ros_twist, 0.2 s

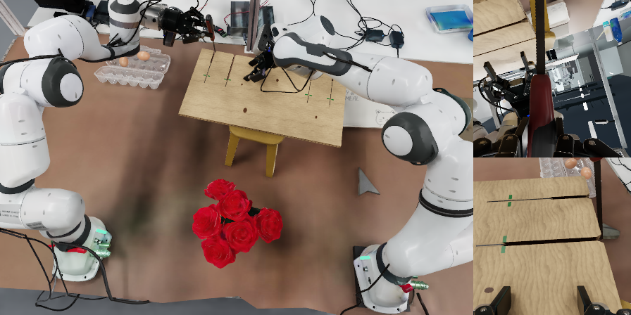R 619 -3 257, 11 64 -76, 98 -17 0, 71. L 700 147 360, -9 -99 -13, 95 -12 28, 30. Camera -206 -18 1196, 44 3 -90, 9 -100 2

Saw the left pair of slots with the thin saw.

right_twist: {linear: {x: 0.000, y: 0.000, z: 0.000}, angular: {x: 0.00, y: 0.00, z: 0.00}}
right_gripper: {position: 0.070}
left_twist: {linear: {x: 0.000, y: 0.000, z: 0.000}, angular: {x: 0.00, y: 0.00, z: 0.00}}
left_gripper: {position: 0.000}
